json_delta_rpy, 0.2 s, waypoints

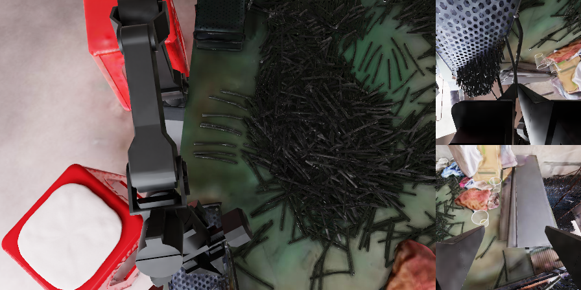R 352 -335 267, 75 -2 -66, -1 -100 1, 86. L 164 -89 200, 53 -57 -63, 83 51 23, 2. Camera 153 -1 747, -2 26 -97, 100 9 0

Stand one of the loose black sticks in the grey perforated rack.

{"right": {"position": {"x": 0.0, "y": 0.0, "z": 0.1}}, "left": {"position": {"x": 0.1, "y": 0.0, "z": -4.3}, "rotation": {"roll": 0.1, "pitch": -0.2, "yaw": -0.2}, "grip": 0.00}}
